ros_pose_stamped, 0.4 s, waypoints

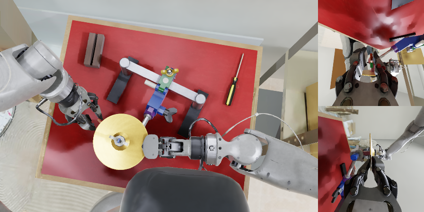R 247 70 211, -11 99 -3, -2 2 100, 4. L 306 213 149, -31 -48 -82, 78 -63 7, 17. Camera 179 26 1255, 16 2 -99, 13 -99 0
right_pose: {position: {x: 0.2468, y: 0.0700, z: 0.2106}, orientation: {x: 0.047, y: -0.715, z: -0.697, w: 0.030}}
right_gripper: {position: 0.0040}
left_pose: {position: {x: 0.3061, y: 0.2128, z: 0.1495}, orientation: {x: 0.866, y: 0.403, z: -0.253, w: 0.157}}
left_gripper: {position: 0.0172}

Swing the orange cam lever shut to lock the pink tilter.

right_pose: {position: {x: 0.2468, y: 0.0702, z: 0.2105}, orientation: {x: 0.047, y: -0.714, z: -0.698, w: 0.030}}
right_gripper: {position: 0.0000}
left_pose: {position: {x: 0.2933, y: 0.2195, z: 0.1491}, orientation: {x: 0.827, y: 0.472, z: -0.248, w: 0.180}}
left_gripper: {position: 0.0165}
